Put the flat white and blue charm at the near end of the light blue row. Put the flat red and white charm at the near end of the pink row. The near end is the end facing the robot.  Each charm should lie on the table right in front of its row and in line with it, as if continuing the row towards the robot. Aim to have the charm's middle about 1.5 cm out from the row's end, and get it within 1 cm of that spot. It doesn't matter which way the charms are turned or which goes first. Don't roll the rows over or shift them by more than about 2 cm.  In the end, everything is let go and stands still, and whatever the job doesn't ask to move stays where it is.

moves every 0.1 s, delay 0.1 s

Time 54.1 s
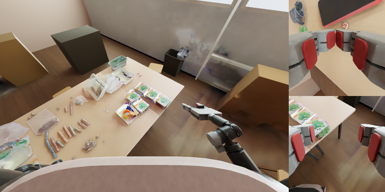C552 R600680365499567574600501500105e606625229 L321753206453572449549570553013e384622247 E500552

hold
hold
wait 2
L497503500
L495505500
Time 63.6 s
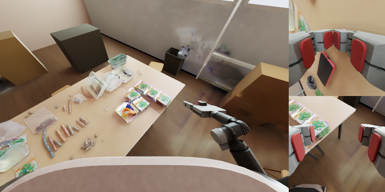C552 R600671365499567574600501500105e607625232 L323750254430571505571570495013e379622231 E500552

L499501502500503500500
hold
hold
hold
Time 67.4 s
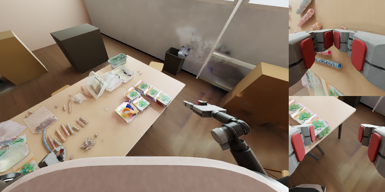C552 R600670365499567574600501500105e607625233 L318749293462571559537570439012e374620243 E500552

L504500512500499500500e493496501
L503500512500497500500
L502500513500496500500
L505500515501497499500e502498506
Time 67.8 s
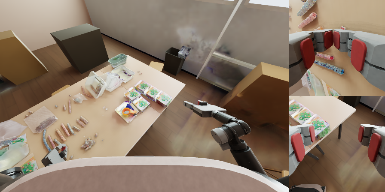C552 R600670365499567574600501500105e607625233 L319749298460572557539570440012e375619246 E500552

L504500513501498500500e502498505
L501500511500497500500
L503501510499498500500
L501500511500498500500e504499506
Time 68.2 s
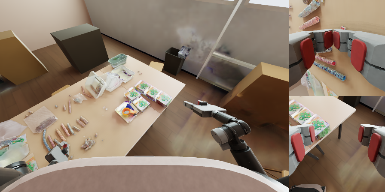C552 R600670365499567574600501500105e607625233 L320749302458572556541570442012e377619251 E500552

L501500509501498500500e502499502
L501500507500498500500
L502501507500498500500
L502501507e502499501
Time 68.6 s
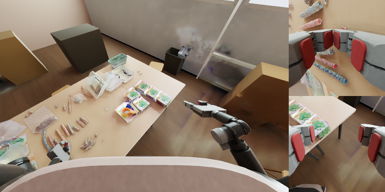C552 R600670365499567574600501500105e607625233 L321749306456571555543570443013e379618253 E500552

L501501505
L500500505500499500500
L500500505500498500500
L501501504
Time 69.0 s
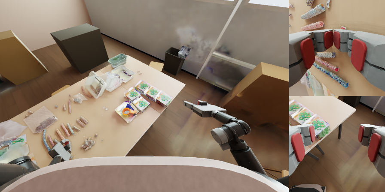C552 R600670365499567574600501500105e607625233 L321749307455571554544570444012e379618254 E500552

L500501504500499500500
L500501504
L500500504500499500500
L500500503
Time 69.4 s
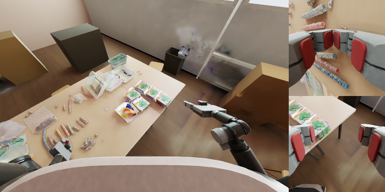C552 R600670365499567574600501500105e607625233 L321749308455571554545570445012e380618255 E500552

L501501503500499500500
L500501504
L500501504500498500500
L500500504
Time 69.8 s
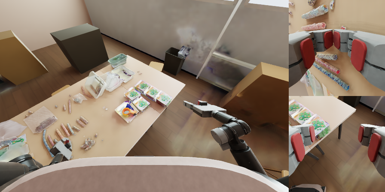C552 R600670365499567574600501500105e607625233 L320749310453571553546570446012e380618255 E500552

L501500504
L501501503500499500500
L500501503
L500501502
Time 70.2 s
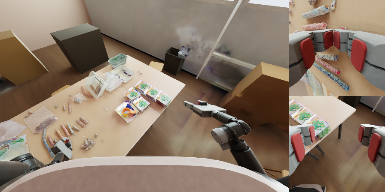C552 R600670365499567574600501500105e607625233 L320749311453571552547570447012e380618256 E500552

hold
hold
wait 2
L498500503500496500500
L496500505500493500500
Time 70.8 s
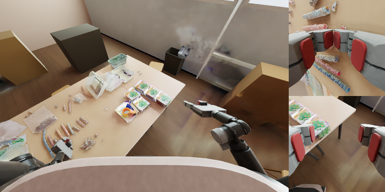C552 R600670365499567574600501500105e607625233 L320749311452571551548570447012e381618257 E500552

L496500507500492500500
L497501506500493499500
L497501505500494499500
L496500505500495500500
